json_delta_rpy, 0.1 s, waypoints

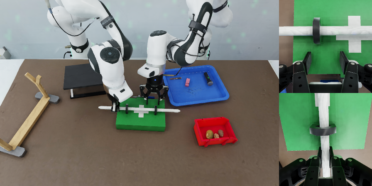R 550 -120 73, -1 -1 -100, 100 -9 0, 15. L 512 56 65, 40 -3 -92, -6 -100 1, 55. Camera 1034 -25 847, -60 1 -80, 1 100 1

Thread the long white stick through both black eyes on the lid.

{"right": {"position": {"x": -0.9, "y": 8.0, "z": 0.6}, "rotation": {"roll": 0.3, "pitch": 0.2, "yaw": -0.2}, "grip": 0.00}, "left": {"position": {"x": 1.1, "y": 1.9, "z": -30.4}, "rotation": {"roll": 0.9, "pitch": 1.5, "yaw": -0.7}}}
